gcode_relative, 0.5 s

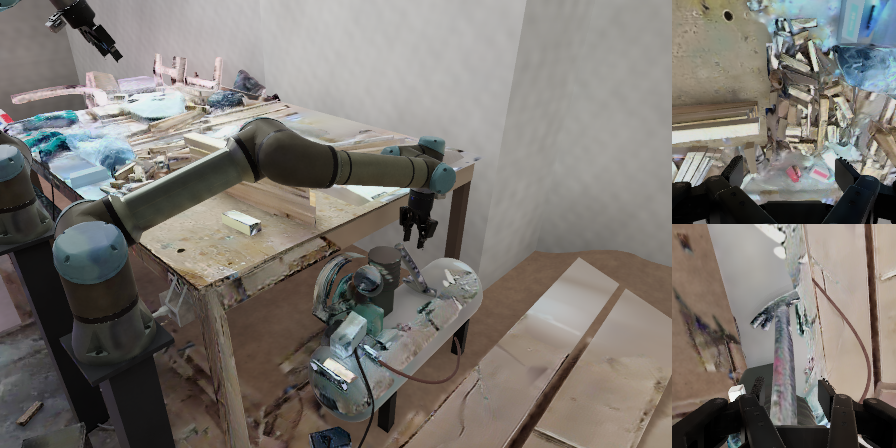R 850 -422 -79, -14 0 -99, -18 -98 2, 55. L 374 370 430, 49 1 -87, 1 100 2, 88. Camera -199 -1113 649, 63 61 -48, 70 -72 0

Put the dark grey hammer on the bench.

T1 G91 G1 X12.4 Y2.6 Z-23.6 A-2.3 B-0.8 C3.8 S54.4
